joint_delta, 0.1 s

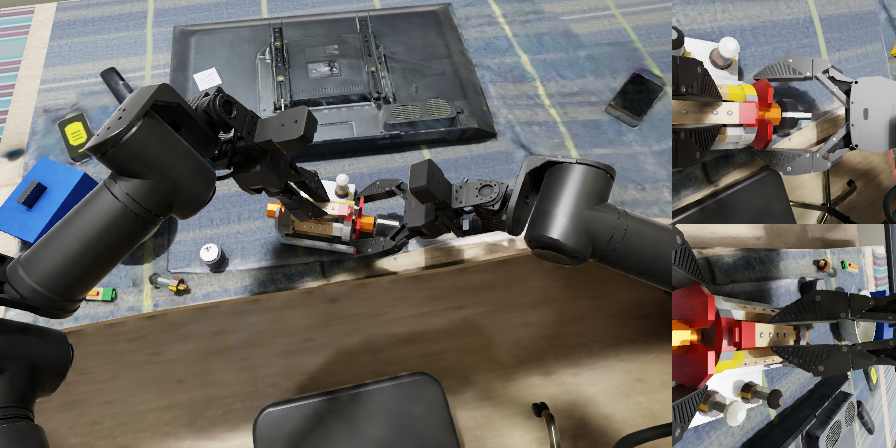R joints -50 -64 62 -121 -57 33 21, 444 -53 58, 26 74 -62, 95 -33 0, 88. L joints -75 35 -70 -93 17 36 -78, 465 11 111, -14 -50 -85, -95 31 -3, 21. Camera 184 30 691, 38 -7 -92, -17 -98 0

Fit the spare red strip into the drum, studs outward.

R500500500500500500500460 L501507500502500493497479
